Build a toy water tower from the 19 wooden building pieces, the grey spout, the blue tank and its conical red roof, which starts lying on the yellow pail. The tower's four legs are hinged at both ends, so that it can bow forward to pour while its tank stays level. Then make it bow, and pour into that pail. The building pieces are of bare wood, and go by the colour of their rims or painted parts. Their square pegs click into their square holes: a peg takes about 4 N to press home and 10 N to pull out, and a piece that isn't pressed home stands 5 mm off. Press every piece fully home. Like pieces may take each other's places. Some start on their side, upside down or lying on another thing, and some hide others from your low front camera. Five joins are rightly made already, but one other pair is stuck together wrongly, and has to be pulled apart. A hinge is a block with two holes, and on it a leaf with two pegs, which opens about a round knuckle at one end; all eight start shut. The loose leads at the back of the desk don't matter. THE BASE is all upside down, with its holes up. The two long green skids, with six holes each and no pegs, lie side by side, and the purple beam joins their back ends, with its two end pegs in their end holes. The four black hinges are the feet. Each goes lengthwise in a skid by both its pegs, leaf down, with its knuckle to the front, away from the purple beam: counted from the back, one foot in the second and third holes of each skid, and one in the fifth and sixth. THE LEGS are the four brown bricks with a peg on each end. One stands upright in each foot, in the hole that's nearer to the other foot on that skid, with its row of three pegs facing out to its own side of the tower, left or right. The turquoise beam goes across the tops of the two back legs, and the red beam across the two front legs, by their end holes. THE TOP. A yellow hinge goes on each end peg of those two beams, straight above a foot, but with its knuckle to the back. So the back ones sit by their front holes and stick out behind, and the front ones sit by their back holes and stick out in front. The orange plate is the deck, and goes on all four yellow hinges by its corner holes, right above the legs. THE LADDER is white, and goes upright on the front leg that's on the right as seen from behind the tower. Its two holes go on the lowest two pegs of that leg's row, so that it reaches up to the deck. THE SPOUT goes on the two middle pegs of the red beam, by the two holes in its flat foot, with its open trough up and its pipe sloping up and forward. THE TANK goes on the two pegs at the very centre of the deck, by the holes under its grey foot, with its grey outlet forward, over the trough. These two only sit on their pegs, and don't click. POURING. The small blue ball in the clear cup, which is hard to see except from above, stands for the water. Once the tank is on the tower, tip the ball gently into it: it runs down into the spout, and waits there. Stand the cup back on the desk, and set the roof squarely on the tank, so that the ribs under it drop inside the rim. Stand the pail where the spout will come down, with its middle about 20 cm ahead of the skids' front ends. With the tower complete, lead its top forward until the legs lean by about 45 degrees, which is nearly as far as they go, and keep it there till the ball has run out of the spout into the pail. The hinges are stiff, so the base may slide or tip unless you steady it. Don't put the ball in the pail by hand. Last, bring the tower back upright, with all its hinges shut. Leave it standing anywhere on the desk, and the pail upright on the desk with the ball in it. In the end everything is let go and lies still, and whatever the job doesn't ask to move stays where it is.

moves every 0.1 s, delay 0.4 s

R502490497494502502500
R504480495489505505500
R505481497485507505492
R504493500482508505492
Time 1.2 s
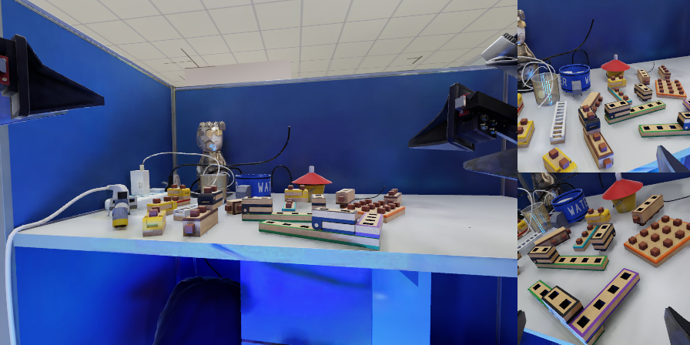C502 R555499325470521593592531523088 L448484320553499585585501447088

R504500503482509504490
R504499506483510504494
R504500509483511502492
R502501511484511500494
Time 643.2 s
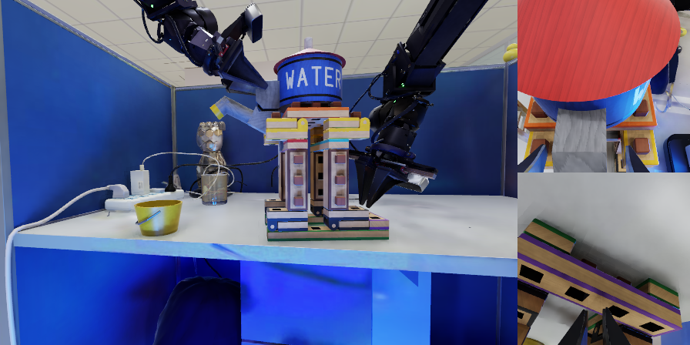C502 R546522359458591499547521414010 L502470357583556502501501400049

L501507503500499501467
L501507503500499501467
L501506503500499501480
L501506503500499501486
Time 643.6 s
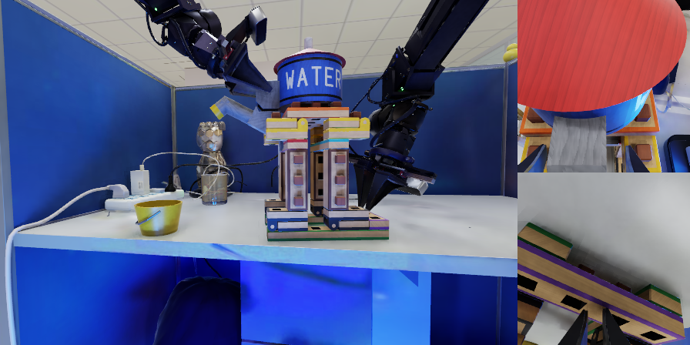C502 R546523358458591499547521414010 L504471357583556501501501400049

L501505502500499501486
L501505502500499502486
L501505502
L500505502
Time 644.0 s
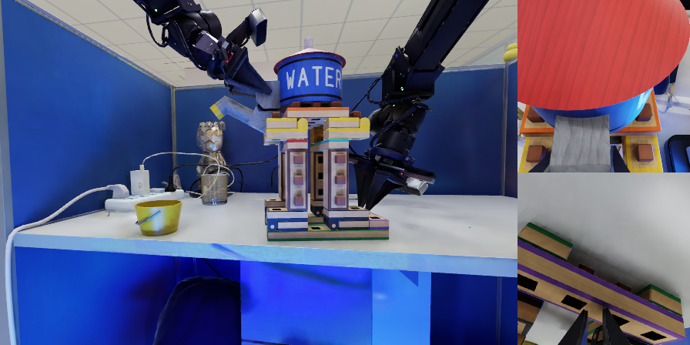C502 R546523359458591499547521414009 L504471357583556502501501400030

L500505502
L500505502
L501505502
L501505502
L500505502
L500505502
L500505502
L500505502
L501505502
L500505502
R502506498498500499500 L499509502499498502490
R504510496497500498500 L499513502498498504490
R506513494496500497500 L499512502498498504490
R507516492496499496500 L499512502498498504490
R507517492495499495500 L493511502498498504490
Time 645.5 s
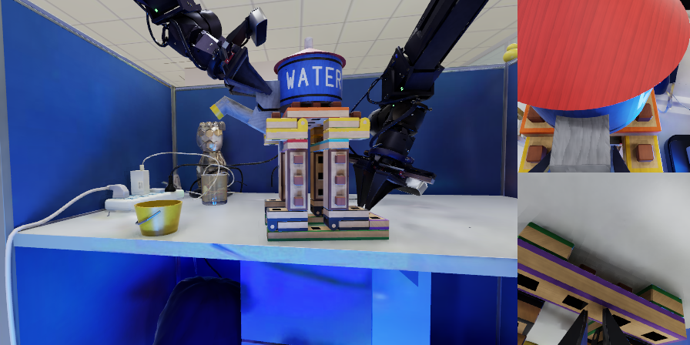C502 R546523359458591500547521414009 L504471357583556502502501400030

R508517492495499494500 L487511502498498504490
R508517492495499494500 L480509502498498504490
R508517492496499494500 L474508500498498505490
R508517492496499494500 L467507499498498505490
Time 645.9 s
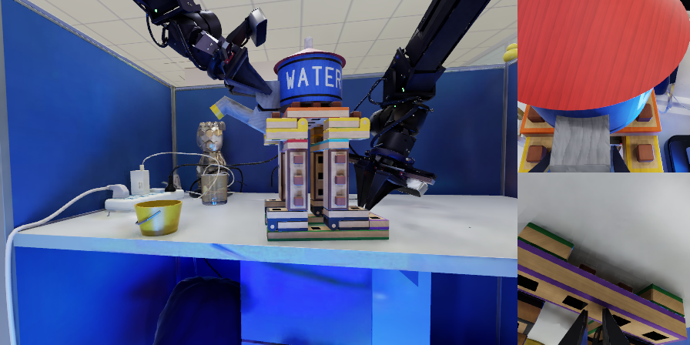C502 R546523359456590499546522414009 L504471357583556502502501400030

R508517492496499493500 L462507499498498505490
R508517492496499493500 L461509499498498505490
R508517492496499493500 L461511499498498505490
R508517492496499493500 L461514499498498505490
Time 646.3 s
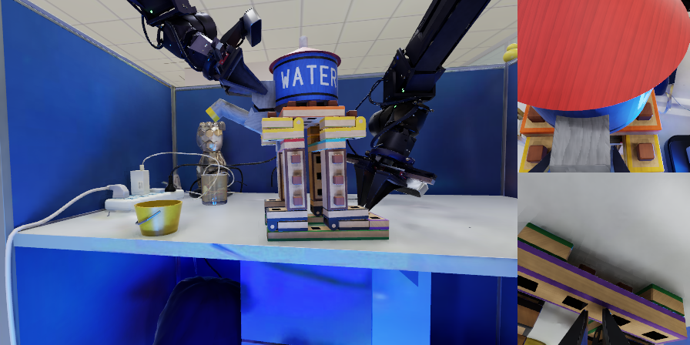C502 R546523359456590499545522414009 L501471358584555501501501400030

R508517492496499493500 L463516499498499505490
R508517492496499493500 L473516499498499506490
R508517492496499493500 L478516499498498506490
R508517492495499493500 L478517500498498506490
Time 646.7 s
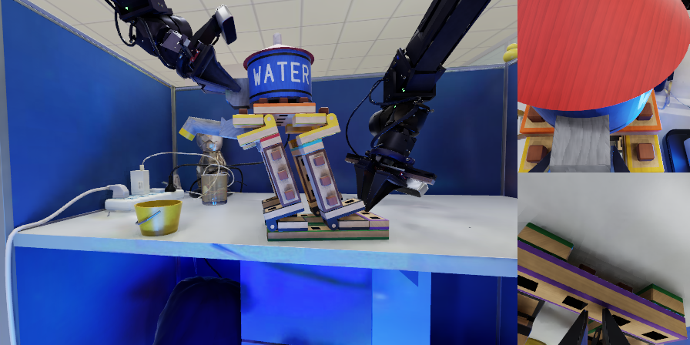C502 R546523359456590499545522414009 L488470357584554501501501400030

R508517492495499493500 L479517499498498505490
R508517492496499493500 L483516499498499505490
R508517492496499493500 L486515500498498506490
R508517492496499493500 L488515500499498505490
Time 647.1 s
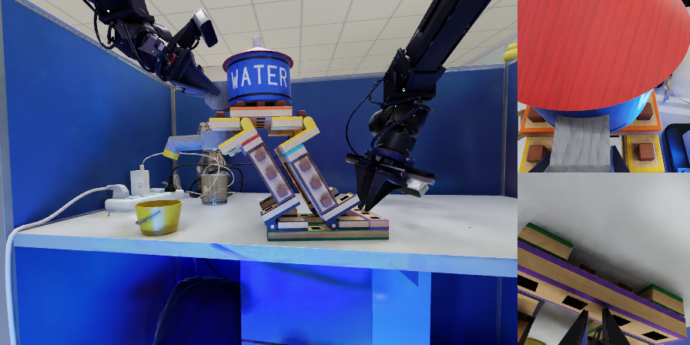C502 R546523359456590499545522414009 L481471357584554501501501400030

R508517492496499493500 L488515500499498505490
R508517492496499493500 L489514501498499505490
R508517492496499493500 L489515501498499505490
R508517492496499493500 L489515500499499505490
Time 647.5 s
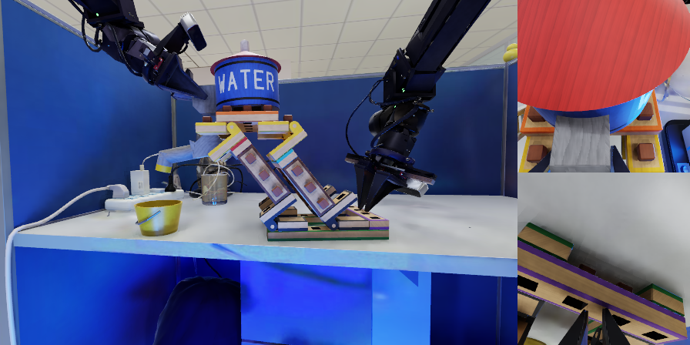C502 R546523359456590499545522414009 L476473357584554502502501400030

R508517492496499493500 L491514500499499505490
R508517492496499493500 L494512501499499505490
R508517492495499493500 L496511501498499505490
R508517492495499493500 L496511501499499505490
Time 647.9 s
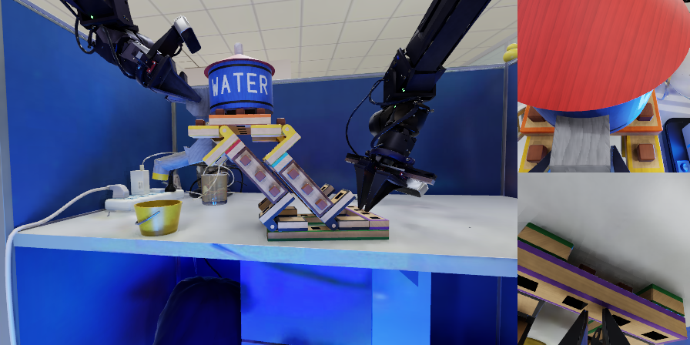C502 R546523359456590499545522414009 L473474357584554502502501400030

R508517492496499493500 L497511500499499505490
R508517492496499493500 L497511501499499504490
R508517492496499493500 L497511501498499504490
R508517492496499493500 L497511501499499505490
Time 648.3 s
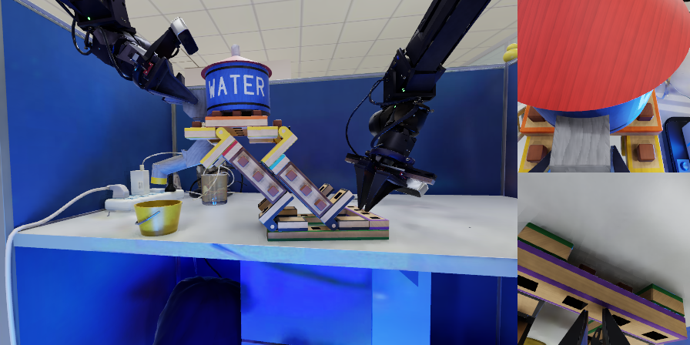C502 R546523359456590499545521414009 L472475357584554502502501400030

R508517492496499493500 L497511500499499505490
R508517492496499493500 L497511501499499505490
R508517492496499493500 L497511501499499505490
R508517492496499493500 L497511501499499505490
R508517492496499493500 L497511501499499505490
R508517492496499493500 L497511501499499505490
R508517492496499493500 L497511501499499505490
R508517492496499493500 L497511501499499505490
R508517492495499493500 L500509500499500504490
R508517492495499493500 L504507499499500503490
R508517492496499493500 L509504499
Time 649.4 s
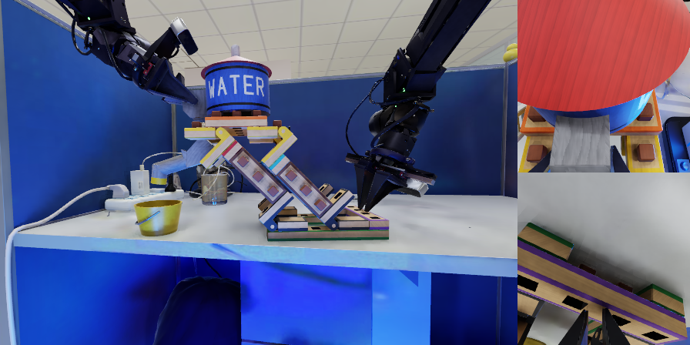C502 R546523359456590499545522414009 L472475357584554502502501400030

R508517492496499493500 L513502500499500503490
R508517492496499493500 L520500500
R508517492496499493500 L524499500
R508517492496499493500 L528499501
R508517492496499493500 L530501501499500502490
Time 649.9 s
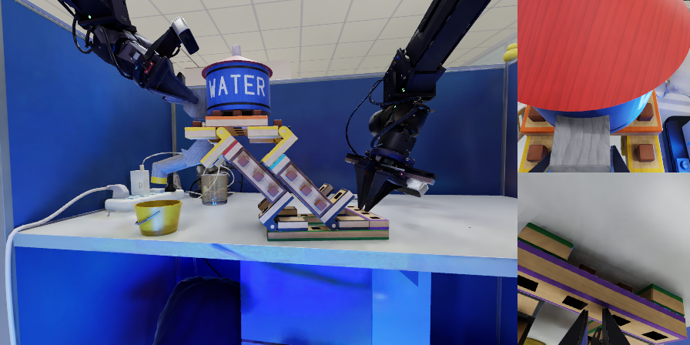C502 R546523359456590499545522414009 L473474357583556502502501400030

R508517492496499493500 L530503501
R508517492496499493500 L529505502498499503490
R508517492496499493500 L528507501498499503490
R508517492495499493500 L528509501498499503490
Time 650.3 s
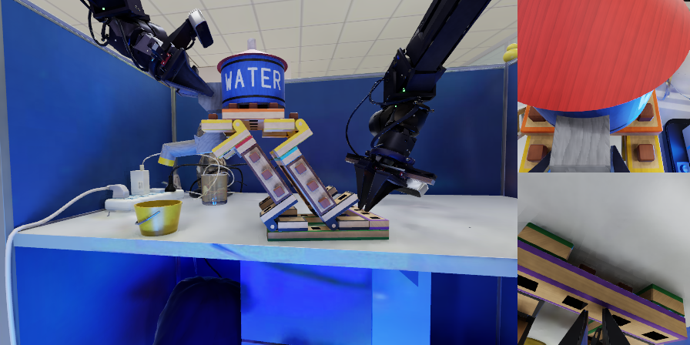C502 R546523359456590499545522414009 L480471357583556502502501400030

R508517492495499493500 L526511501498499503490
R508517492496499493500 L524512501498499503490
R508517492496499493500 L519512500498499503490
R508517492496499493500 L515512500498499503490
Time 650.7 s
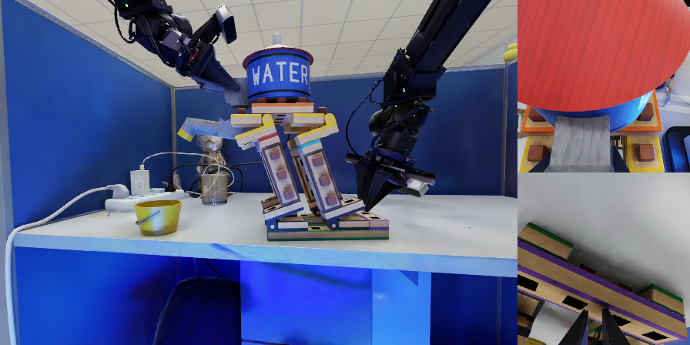C502 R546523359456590499545522414009 L491469357583556502502501400030

R508517492496499493500 L510511500498499503490
R508517492496499493500 L507511500498499503490
R508517492496499493500 L504510500498499503490
R508517492496499493500 L502510500498499503490
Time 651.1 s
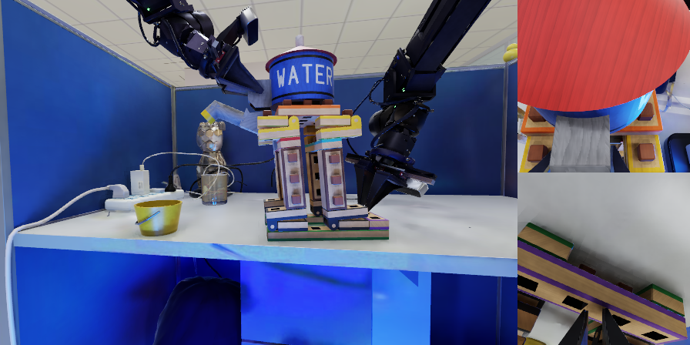C502 R546523359456590499545522414009 L501470358583556502501501400030

R508517492496499493500 L502510500499499503490
R508517492496499493500 L502509500
R506513494497499494500 L502506500499499502490
R504509496498499496500 L501503501500499501490
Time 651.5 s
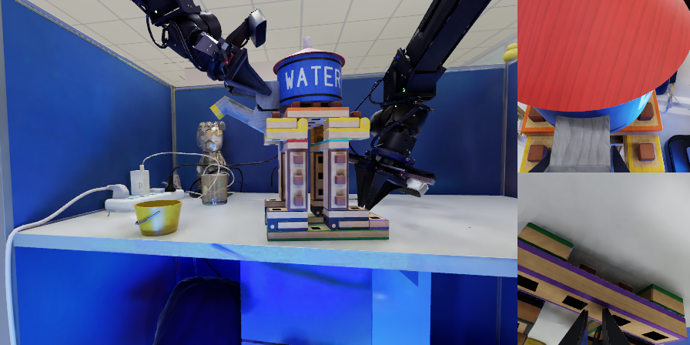C502 R546523359456590499545522414009 L504471358583556501501501400030

R503507497499499496500 L501503501
R502505498499499497500 L501504501
R501503500500499498500 L501504501
R500500501 L501504501
L501504501
L501504501500499501516
R502501499 L501504501500499501516
R502501499 L501503501500499501512
R501501499
R502501499
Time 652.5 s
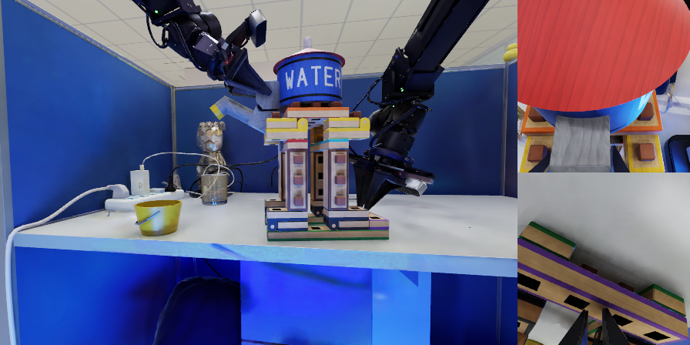C502 R545523359457590499546522414009 L504472358583556502502501400033

R502501499 L500498500
L500498500
L500498499
hold
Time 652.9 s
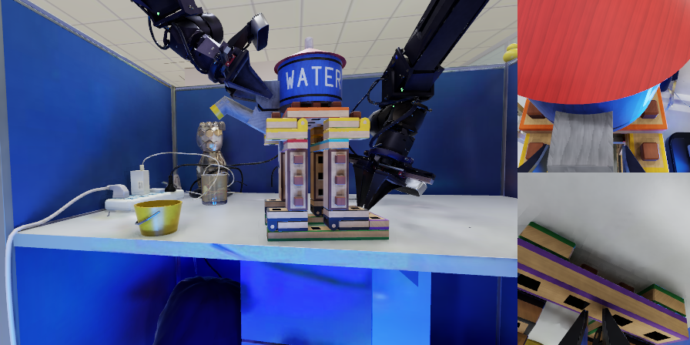C502 R545523359457590499546522414009 L504473358582558503503501400045

hold
hold
hold
L500498500
L500498500
hold
L500498499
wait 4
R504491500 L488491499
R507482499 L476483499
R508471500 L467478499
R509464502502500504500 L465478499
R510463502503499504500 L465485501500500497511
R510466500503499504500 L465489505499499493511
R509469499502499504500 L466490507499499491506
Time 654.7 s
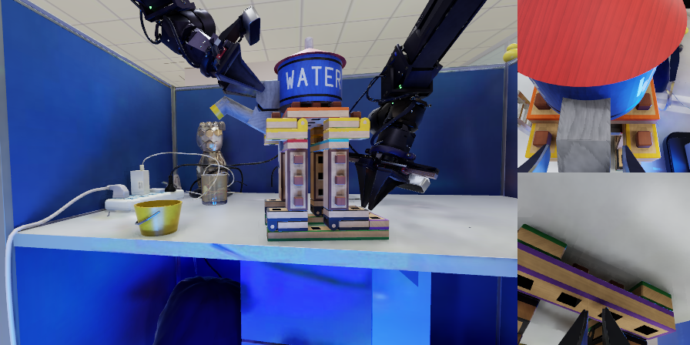C502 R548521358460592497547517414009 L499469358582557503503500400045

R504477500502499504500 L479495504499500494500
R508477500502499504540 L480495503500500495500
R514472501502499504540 L475493504501499494500
R517471501502500504528 L469493507501498494500
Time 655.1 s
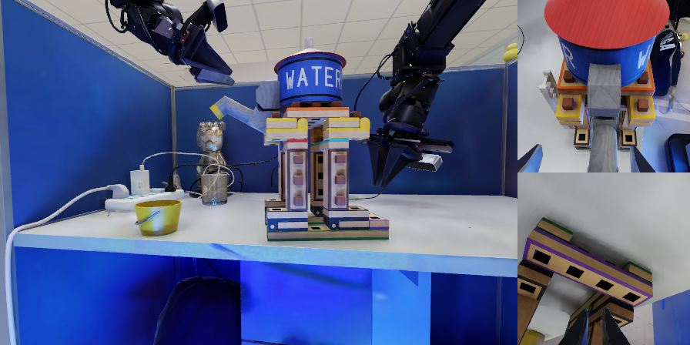C502 R553511358461592497547518414009 L485462361586552505506500400055

R511479499501500504509 L476495506500499496500
R508482499501499504510 L491498501
R507482500502499504509 L500501498
R507482501503499503505 L501503498
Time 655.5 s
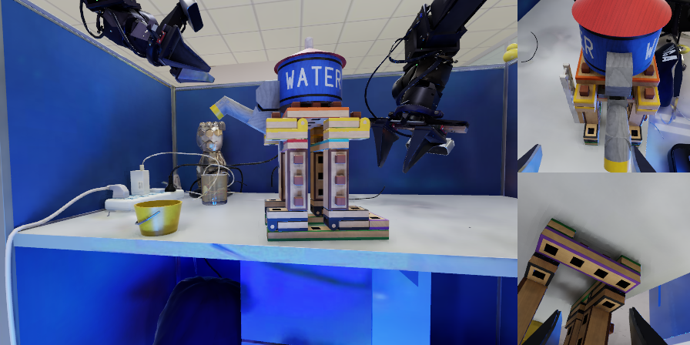C502 R561503359461592498547519414049 L473459365589544509510501401055

R505484501502500503500 L501502498
R502487501502500504500 L501502499
R501489501502500504500 L501502499
R501488501503500504500 L501502499
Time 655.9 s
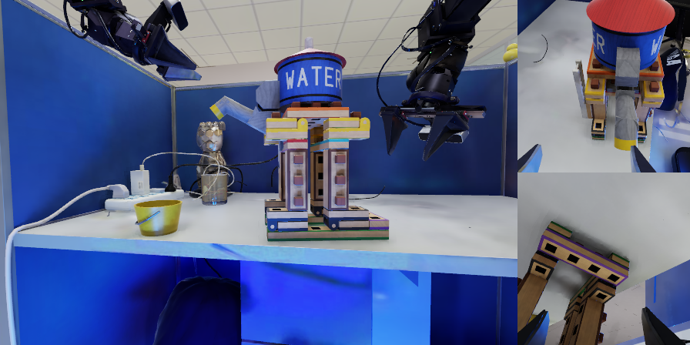C502 R566498358460592498548518414059 L470458365590542510510501401055

R501488502503500504500 L501502499
R501488502503500504500 L501502499
R499489502502500504500 L501502499
R496491502502500504500
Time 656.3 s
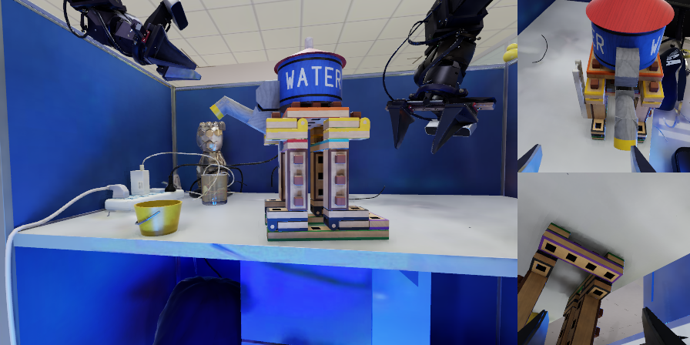C502 R568496358460592498548518414059 L470458365590542510510501401055

R495493502502500504500
R495493502503500503500
R495493503503500503500
R495493503503500503500
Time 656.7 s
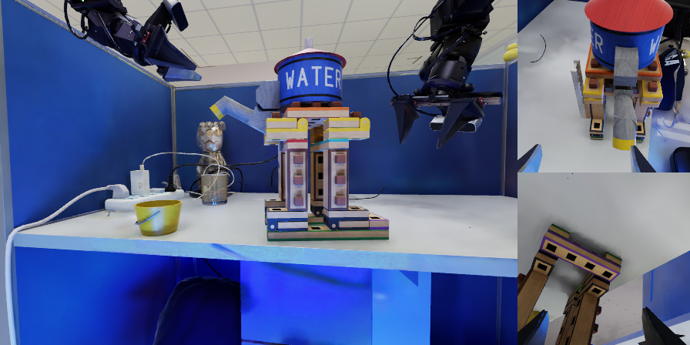C502 R570494358460592498547518414059 L470458365590542509510500400055

R495493503503500504500
R495493503503500504500
R495493503503500504500
R495493503503500504500
R494493503503500504500
R495494502502500503500
R495494502502500503500
R495495502502500503500
R495495502502500503500
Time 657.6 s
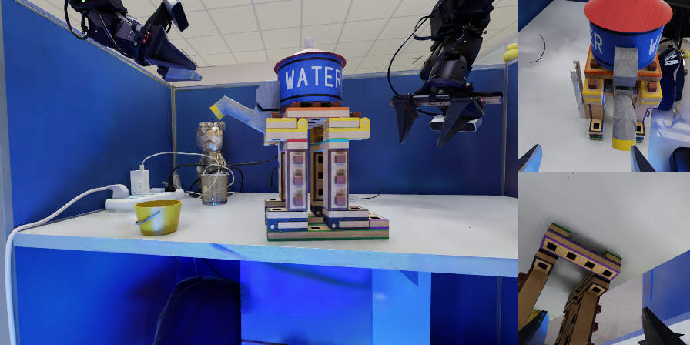C502 R570494358460592498548519414059 L470458365590542509509500400055

R495495502502500503500
R495495502502500503500
R495495502502500503500
R495495502502500503500
R496496502
R498497501
R499498500
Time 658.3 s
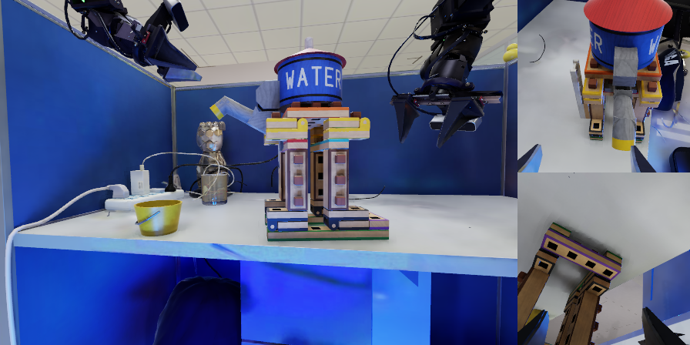C502 R570493358460591498548519414059 L470459365590542508509500400055

R499498500
R499498500
R499498500
R499498500
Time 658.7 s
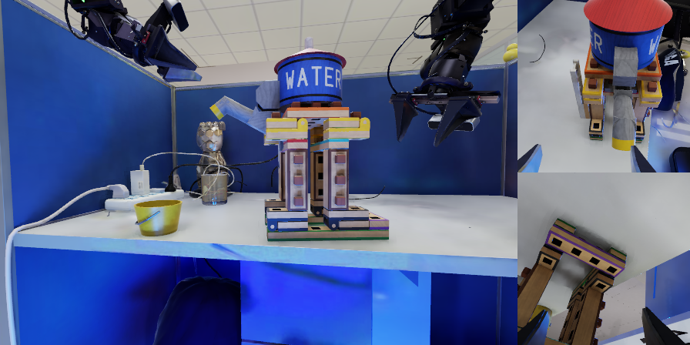C502 R569493358458591499547521414059 L470459365590542508509500400055

R499498500
hold
hold
hold
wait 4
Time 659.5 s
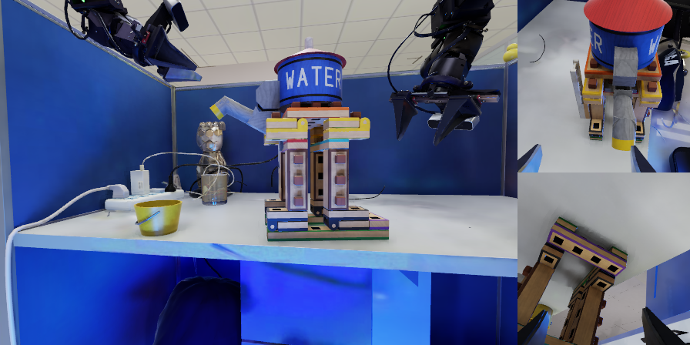C502 R569492358457591499547522414059 L470459365590542508509500400055

hold
hold
hold
hold
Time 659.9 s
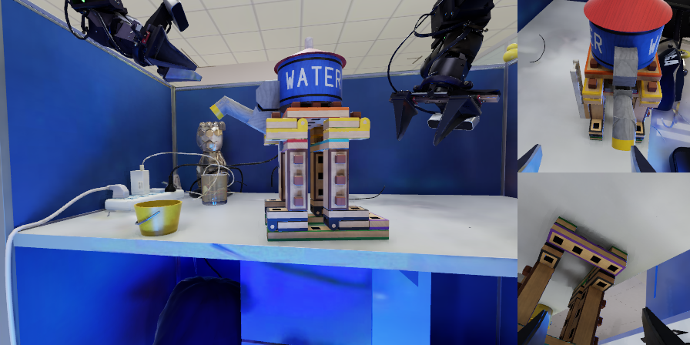C502 R569492358457590499547521414059 L470459365590542508509500400055

done
